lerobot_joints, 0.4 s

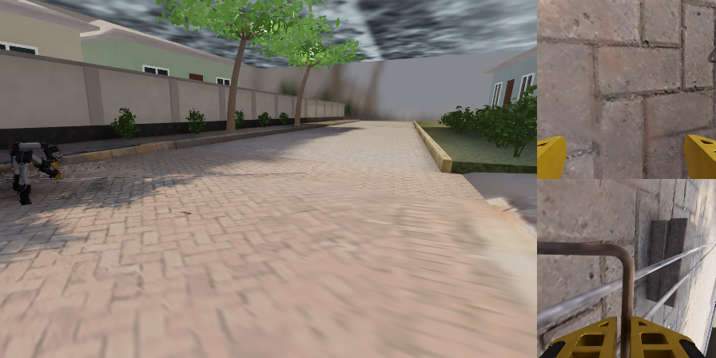R joints 57 104 72 -27 48 -32, 330 -30 134, 81 -12 -58, 55 -21 81, 4. L joints 3 93 90 -74 27 20, 335 254 218, 23 -44 -87, -39 -86 34, 71. Camera -216 -3563 759, 69 69 -22, 71 -71 0
{"right_j1.pos": 56.7, "right_j2.pos": 103.7, "right_j3.pos": 71.7, "right_j4.pos": -27.4, "right_j5.pos": 47.9, "right_j6.pos": -31.6, "right_grip.pos": 4, "left_j1.pos": 3.3, "left_j2.pos": 92.8, "left_j3.pos": 90.1, "left_j4.pos": -73.9, "left_j5.pos": 27.2, "left_j6.pos": 20.2, "left_grip.pos": 76}

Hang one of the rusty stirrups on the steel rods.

{"right_j1.pos": 47.4, "right_j2.pos": 103.1, "right_j3.pos": 70.7, "right_j4.pos": -15.0, "right_j5.pos": 37.8, "right_j6.pos": -42.5, "right_grip.pos": 0, "left_j1.pos": 3.3, "left_j2.pos": 92.8, "left_j3.pos": 90.1, "left_j4.pos": -73.9, "left_j5.pos": 27.2, "left_j6.pos": 20.2, "left_grip.pos": 76}
